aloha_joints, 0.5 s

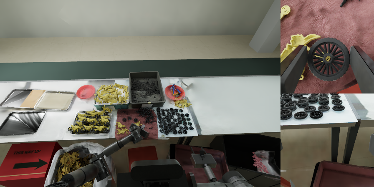R joints 60 -74 -76 -119 28 24 -6, 368 -422 77, 93 -1 -37, -3 -100 -3, 80. L joints -119 -103 152 -83 -4 81 -28, 555 -8 51, 42 -28 -86, -61 -79 -4, 39. Camera -98 61 1214, 69 -4 -72, -5 -100 1
[-2.078, -1.800, 2.647, -1.442, -0.075, 1.418, -0.482, 0.49, 1.056, -1.292, -1.332, -2.070, 0.487, 0.413, -0.106, 1.00]

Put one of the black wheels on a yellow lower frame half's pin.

[-2.094, -1.757, 2.626, -1.431, -0.169, 1.355, -0.326, 0.43, 1.056, -1.292, -1.332, -2.070, 0.487, 0.413, -0.106, 1.00]
